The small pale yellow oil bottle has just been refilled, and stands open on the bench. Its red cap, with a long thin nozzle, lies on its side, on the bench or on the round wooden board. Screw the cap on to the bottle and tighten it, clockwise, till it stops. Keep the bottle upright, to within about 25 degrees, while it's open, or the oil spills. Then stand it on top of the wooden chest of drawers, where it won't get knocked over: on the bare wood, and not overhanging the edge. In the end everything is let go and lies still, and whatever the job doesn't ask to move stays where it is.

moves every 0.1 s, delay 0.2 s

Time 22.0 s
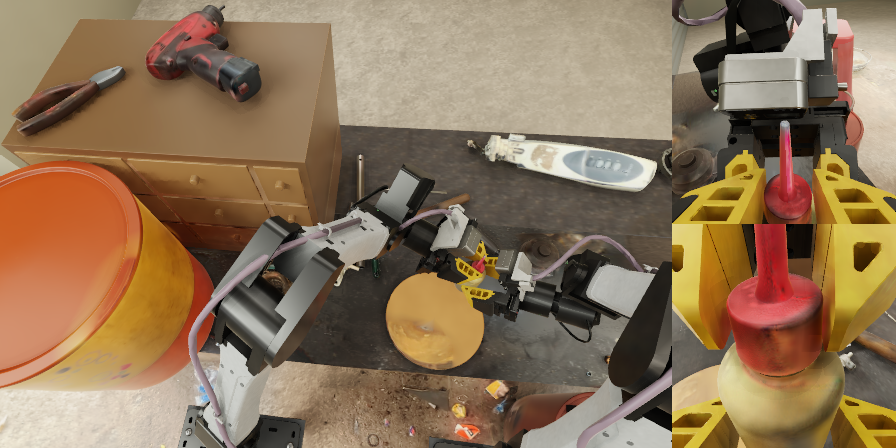C564 R550670305414529542544499590041 L553655304587521456455502411023

R501501500499500499490 L501507499500499502514
R501503499 L500503499
R501505497499499497490 L500503499500500501526
R500509494498498495490 L500501499500500501518
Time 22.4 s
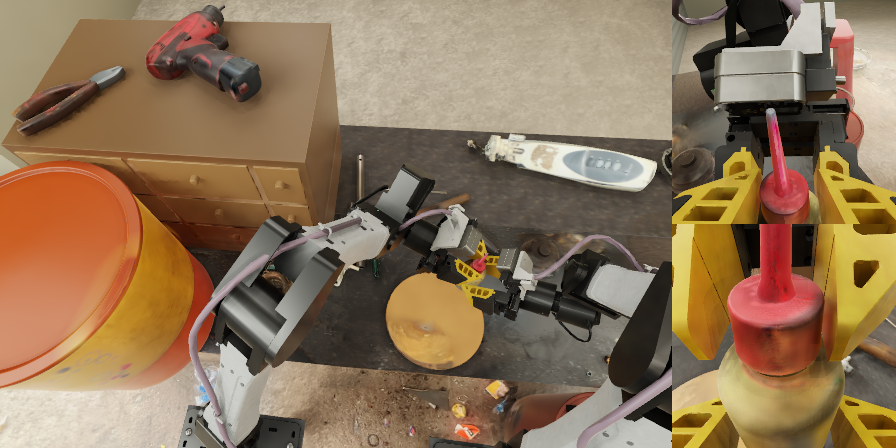C564 R550668306414526543545500589041 L553655304587521456455501411032

R499510493498498495490 L501501501501499501508
R499513492497497493490
R499513492497497493490
R499513492497497493490
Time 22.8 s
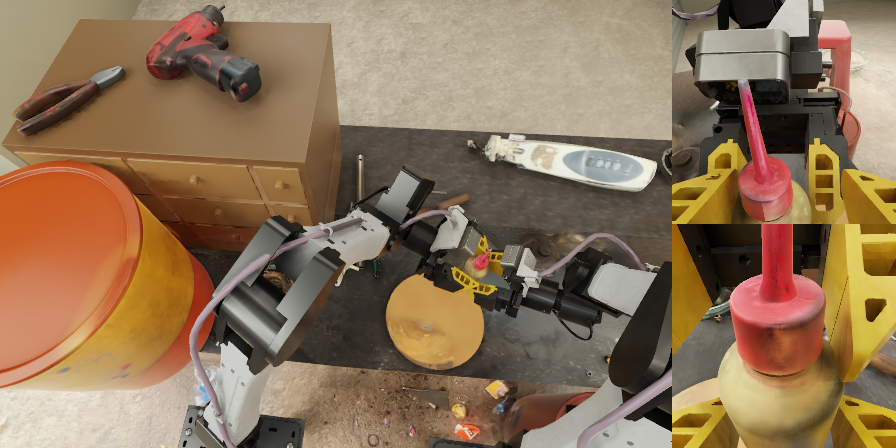C564 R551667307414524545546500589041 L553656303587521455454500411053

R499513493497497493490 L493501505
R499513493497498493490 L486501508
R499511494497498495490 L488499508
R500507495497502498490 L487496510503496497500
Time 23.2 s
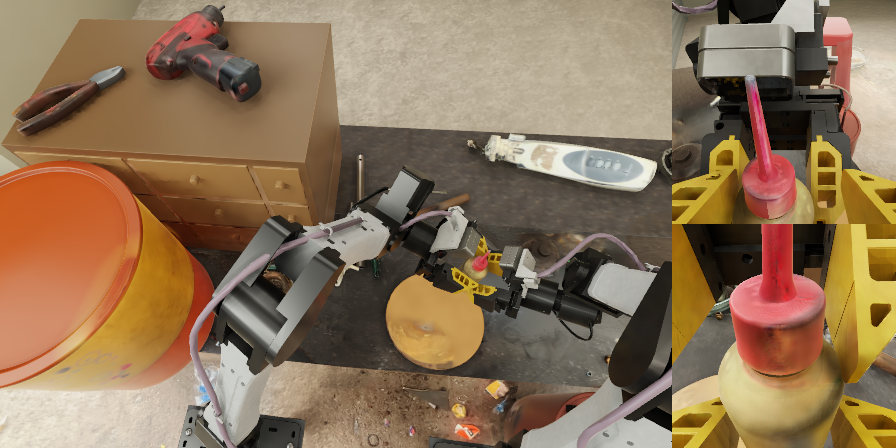C564 R550668307414526543545499589041 L552657303587523456455499411053

R501505497499505499490 L486494510503492497500
R500503496496505500490 L487494507500493499500
R499499495494508502490 L491486504498487501500
R501497498496512502490 L495478503501481500500
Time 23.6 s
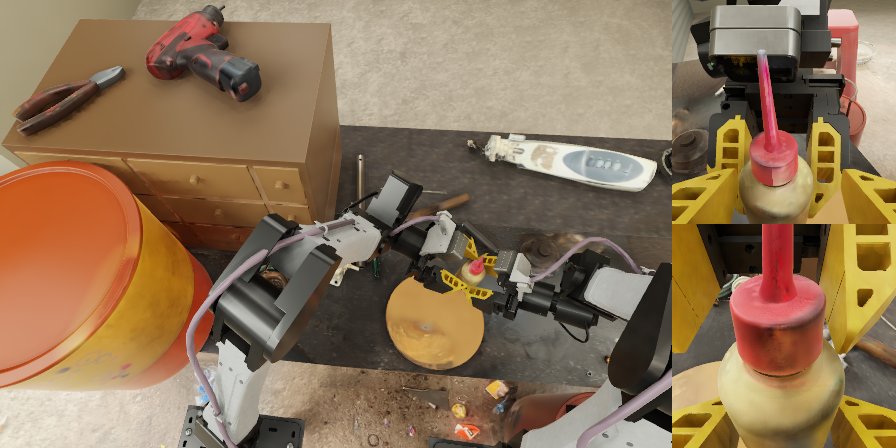C564 R550671306415529544545496589041 L549661305588524459458500409053

R499497495494515504490 L496477500498476502500
R498498493489517508490 L497481501495473504500
R498500493487518510490 L500485501494472504500
R498502493486518510490 L500486502495471503500
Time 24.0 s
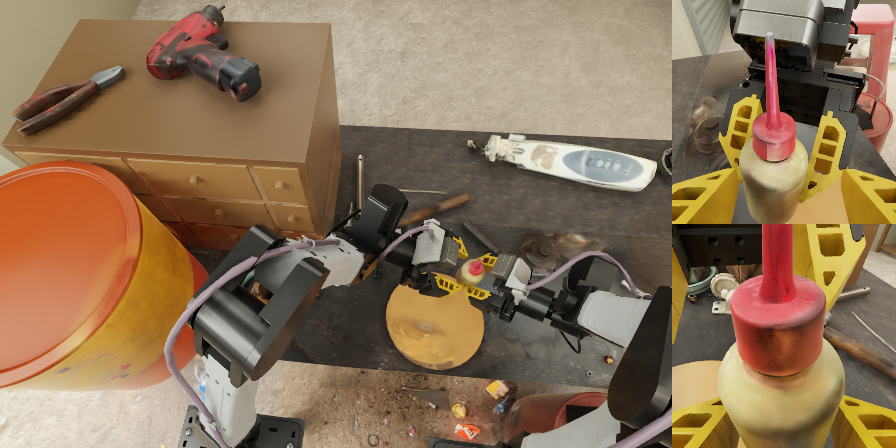C564 R551670307421528555553485583041 L546660304594525477475505403053

R498505494485519510490 L500485505497469502500
R499506495485519510490 L500483506499469501500
R500508496486520509490 L500482508500468501500
R500508497487520508490 L499482510501468500500
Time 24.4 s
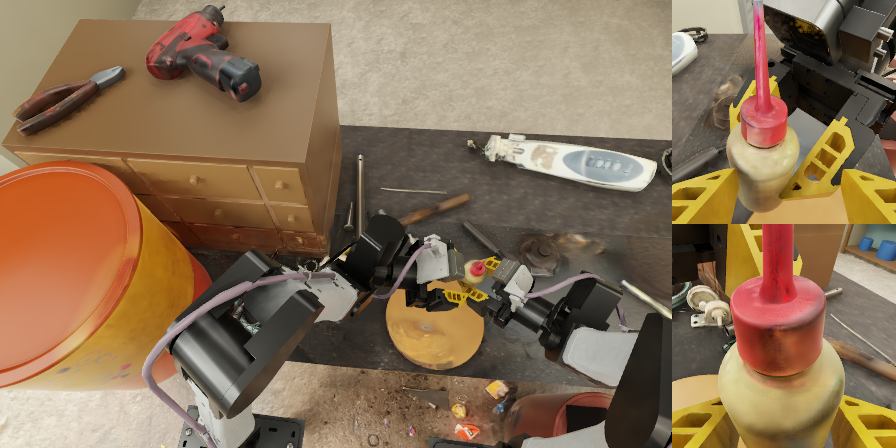C564 R551668306430525567566487574041 L546661301595530500500500400053

R499508498488515508490 L499481512502476498500
R496508497489509508490 L500482511502484497500
R495505498492504506490 L499484508501491497500
R496504498494503504490 L499485504501495497500
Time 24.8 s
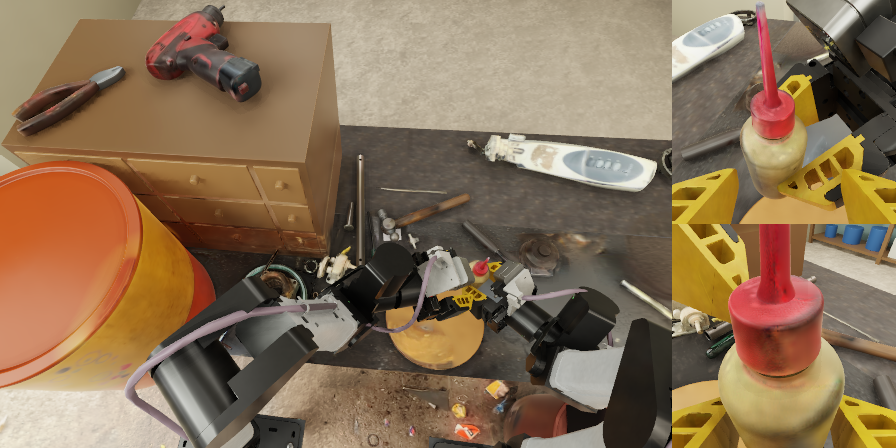C564 R552669306441526576577492563041 L546661300591534522523501403053

R496504498496502503490 L500484502502497497500
R496503498496502502490 L500484501502498496500
R498503499497502501490 L501486501502499497500
R501502500 L500489501
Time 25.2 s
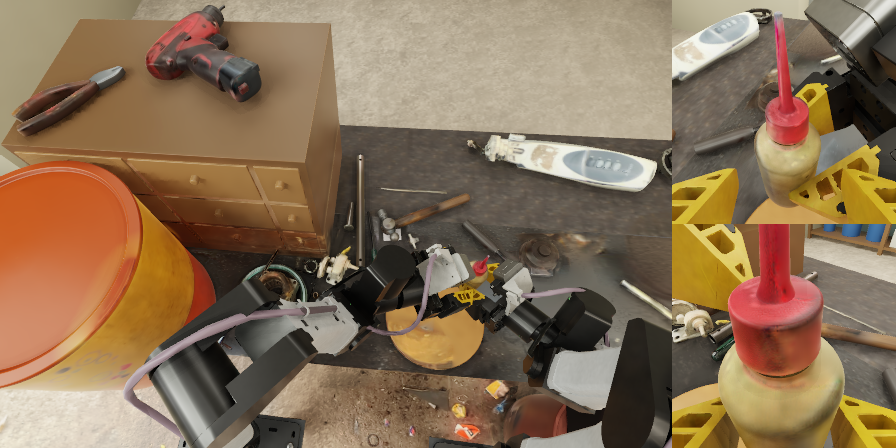C564 R551669306441527576579499562041 L545660302590534529530502405053

R502501500 L501493500
R502500500 L501496500
hold
hold
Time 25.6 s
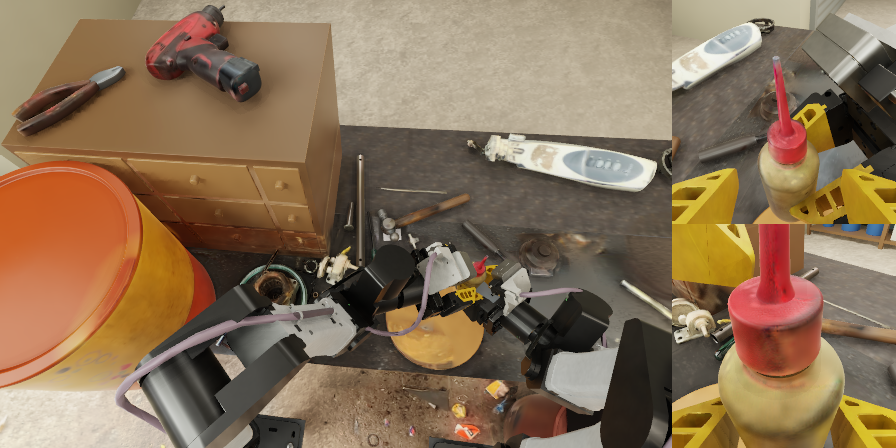C564 R551670306442528576580501560041 L546657302590531530531502405053

hold
hold
L501497502498508499500
L502494504497516499500
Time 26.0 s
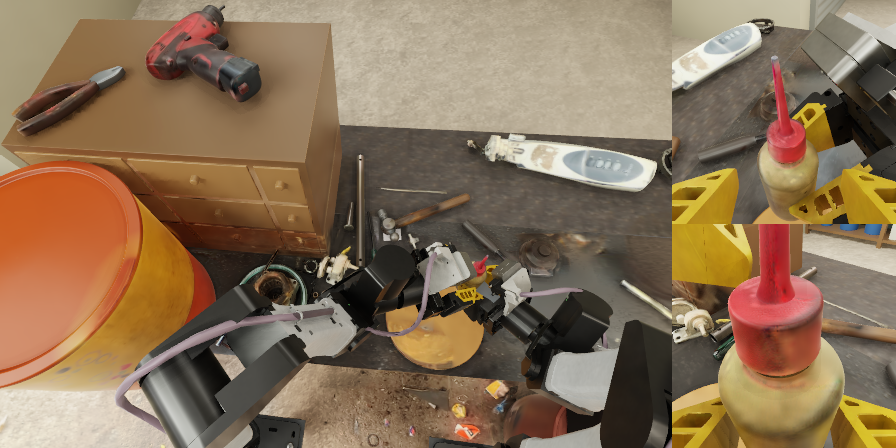C564 R551670306442529576580501560041 L546657302590531530531502405053

L505492504497521498500
L508489505499524496500
L513497499500520497500
L515503496500514498500
